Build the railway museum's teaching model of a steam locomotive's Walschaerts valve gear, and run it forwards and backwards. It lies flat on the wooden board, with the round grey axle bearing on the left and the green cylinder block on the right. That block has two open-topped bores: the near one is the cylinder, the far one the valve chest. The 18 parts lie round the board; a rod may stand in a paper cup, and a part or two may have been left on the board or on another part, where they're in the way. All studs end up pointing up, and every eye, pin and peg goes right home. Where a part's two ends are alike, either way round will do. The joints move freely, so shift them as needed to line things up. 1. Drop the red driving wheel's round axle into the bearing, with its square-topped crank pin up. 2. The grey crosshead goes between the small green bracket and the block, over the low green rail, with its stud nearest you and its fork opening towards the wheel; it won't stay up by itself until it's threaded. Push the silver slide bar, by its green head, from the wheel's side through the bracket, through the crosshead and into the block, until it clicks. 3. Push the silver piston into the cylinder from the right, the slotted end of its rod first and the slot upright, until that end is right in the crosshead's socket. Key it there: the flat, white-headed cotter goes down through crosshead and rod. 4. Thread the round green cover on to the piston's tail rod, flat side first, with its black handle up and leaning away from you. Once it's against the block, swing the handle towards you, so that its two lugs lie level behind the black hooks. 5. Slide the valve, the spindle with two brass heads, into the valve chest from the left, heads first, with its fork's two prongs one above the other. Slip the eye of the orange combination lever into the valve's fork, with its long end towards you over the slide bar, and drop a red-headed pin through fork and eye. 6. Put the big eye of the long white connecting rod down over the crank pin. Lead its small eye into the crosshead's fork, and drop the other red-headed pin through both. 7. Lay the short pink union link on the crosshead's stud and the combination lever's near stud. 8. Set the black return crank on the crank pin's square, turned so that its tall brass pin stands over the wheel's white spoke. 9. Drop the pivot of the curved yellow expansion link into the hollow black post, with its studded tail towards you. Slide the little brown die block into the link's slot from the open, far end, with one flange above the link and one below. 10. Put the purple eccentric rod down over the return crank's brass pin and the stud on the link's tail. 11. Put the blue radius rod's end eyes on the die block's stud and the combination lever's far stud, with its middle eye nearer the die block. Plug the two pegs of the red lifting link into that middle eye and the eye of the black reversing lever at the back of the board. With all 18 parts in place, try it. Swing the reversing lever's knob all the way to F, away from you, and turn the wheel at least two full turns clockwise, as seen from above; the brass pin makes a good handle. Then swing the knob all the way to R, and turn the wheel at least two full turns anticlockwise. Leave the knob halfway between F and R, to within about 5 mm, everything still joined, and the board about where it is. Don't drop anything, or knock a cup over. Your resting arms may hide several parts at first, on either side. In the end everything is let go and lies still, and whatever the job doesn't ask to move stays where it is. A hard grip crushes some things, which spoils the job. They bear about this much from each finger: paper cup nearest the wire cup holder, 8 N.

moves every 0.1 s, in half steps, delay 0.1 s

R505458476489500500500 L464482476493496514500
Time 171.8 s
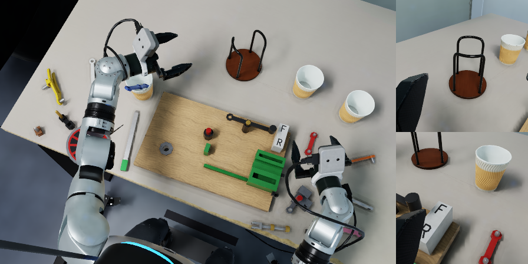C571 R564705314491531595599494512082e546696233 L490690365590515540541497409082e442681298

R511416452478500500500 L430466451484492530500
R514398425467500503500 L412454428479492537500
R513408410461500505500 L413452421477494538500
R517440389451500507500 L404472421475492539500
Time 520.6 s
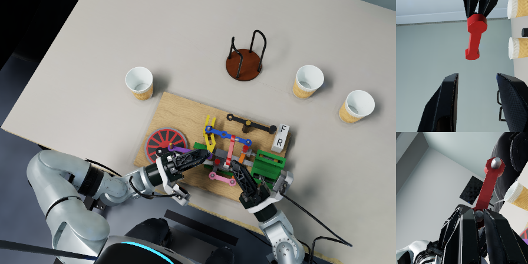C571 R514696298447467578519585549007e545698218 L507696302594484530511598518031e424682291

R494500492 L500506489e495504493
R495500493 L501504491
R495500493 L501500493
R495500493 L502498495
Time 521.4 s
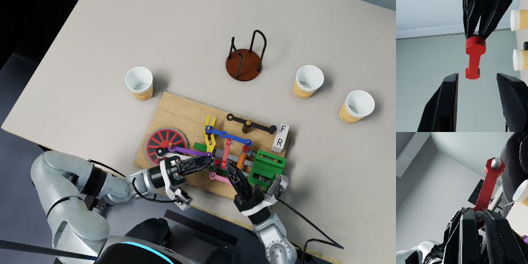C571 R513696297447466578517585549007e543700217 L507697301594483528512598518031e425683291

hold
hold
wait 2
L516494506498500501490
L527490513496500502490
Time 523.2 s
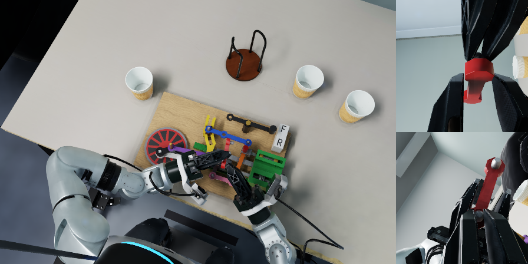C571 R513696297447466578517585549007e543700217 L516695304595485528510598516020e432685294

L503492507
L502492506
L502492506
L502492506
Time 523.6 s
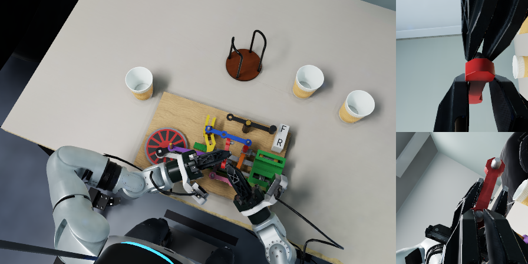C571 R513696297447466578518585549007e543700217 L516695304595486529510598516017e432684294

L502492506501500497482
L502496504499500498482
L501500502500500500491
L500498500500500500491
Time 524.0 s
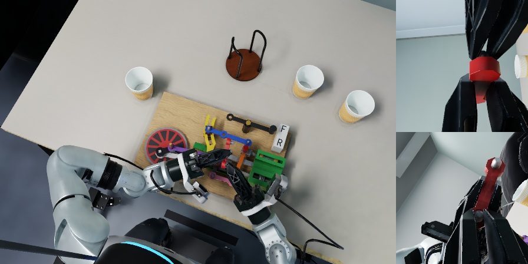C571 R513696297448466578518585549007e543700217 L517694305595485528511598516010e432684294

L500498500500500500491
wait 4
R500500500500498500514
R500500500500498500514
R502502499500500500510
R503502501
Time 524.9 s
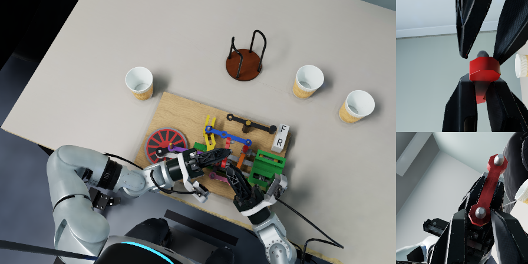C571 R513696297447465577517585550019e543700217 L517694305595485529511598516009e432684294

R503502501
hold
hold
R513508484
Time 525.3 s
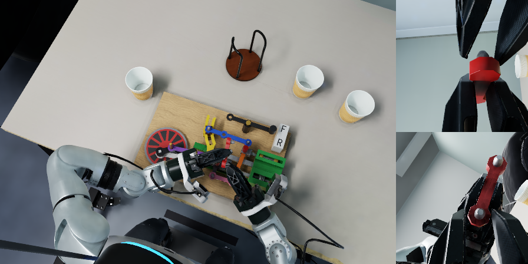C571 R513696297447465577517585550019e544699216 L517694305595485529511598516009e432684294

R525516466
R539516458497500488500
R545512462497500477500
R545504479496500458500e519466479 L486512512504498520491
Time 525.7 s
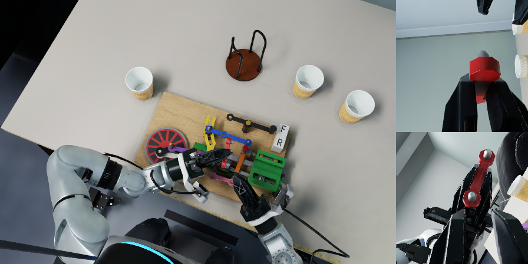C571 R519700290445471579523585547019e546695213 L517694305595485529511598516009e431682294

R545498494495500446500e521464489 L470522526506498541491
R549494503491500432500 L466528527507498553491
R552494505489500427500 L474532522504500557491
R552492506491502426500 L485536521504500557491
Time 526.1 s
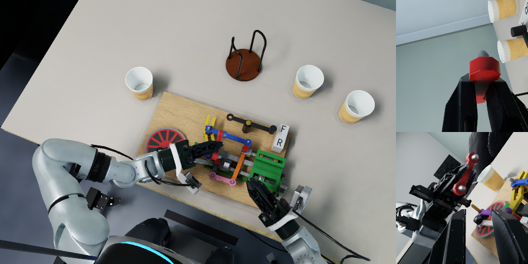C571 R529701289439503579557571542019e551685211 L511698311594514531479595523009e428673296

R553494508491502426500 L488538524505498559491
R554492510493502425500 L493540525505496559491
R556492509493502425500 L494540528506496560491
R558494509491504426500 L496538532506496560491
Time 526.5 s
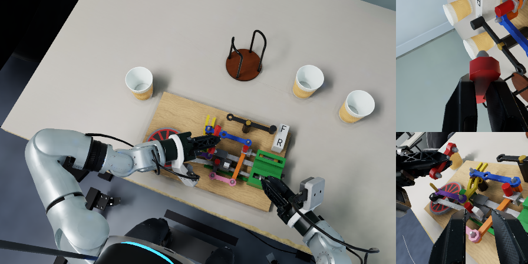C571 R537700290445531578581545539019e555675212 L511703315586540533451583527009e430666298

R560494508490504424500 L495540535506494560491
R561492507490504424500 L493538535507492560491
R562496504490504424500 L491538536507492560491
R564498504488504425500 L495534539507492560491
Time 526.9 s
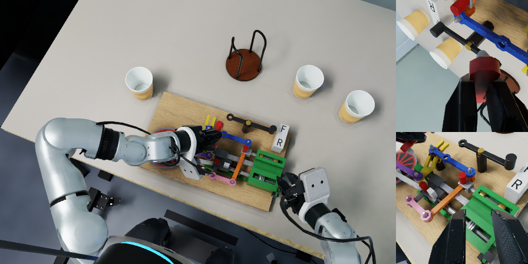C571 R547699292469558575593501538019e556666214 L511709320563568537422555532009e439661301

R564498504487504423500 L497534540507492560491
R568500502487506421500 L504532542509492559491e577492509
R571504499485508422500 L510530544509490559491e590498502
R571502499487508421500 L520524544511490558491
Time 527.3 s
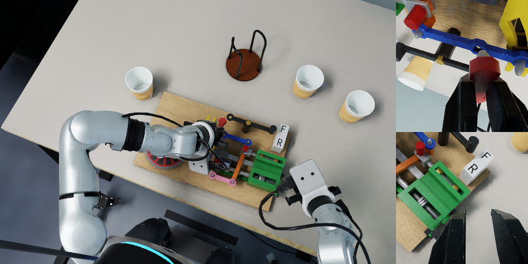C571 R556697293499571571584462539019e557664218 L514716325534584542408520534009e454659302

R574498500487508421500 L532514545512490556491
R574496500489508420500 L514508540507488538491
R572492501489508420500 L495498535504488516491
R551494498491508447500 L487492525502490504491
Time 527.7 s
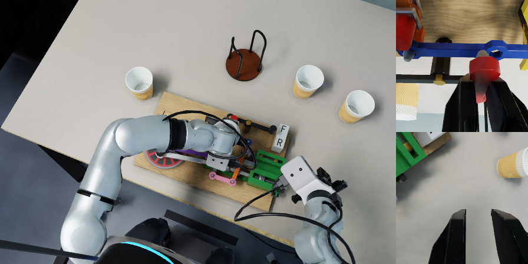C571 R565697293529569566563434542019e557664222 L517718329516587546405500532009e467660300

R533494497497506473500 L496494510
R519494499501506491500 L498494510
R513490501503504497500 L499492509
R512488504505504496500 L500494506
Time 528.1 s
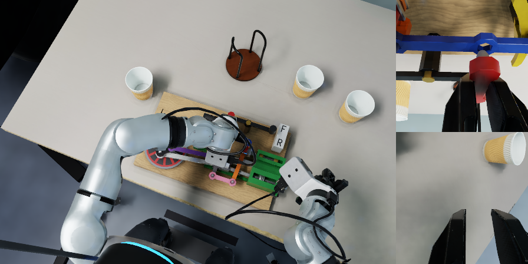C571 R568698292537568563556430543019e558664224 L517718330515587547405500530009e467660300

R512488504505502496500 L501496502
R509488505 L501498502
R506490504
R504494500
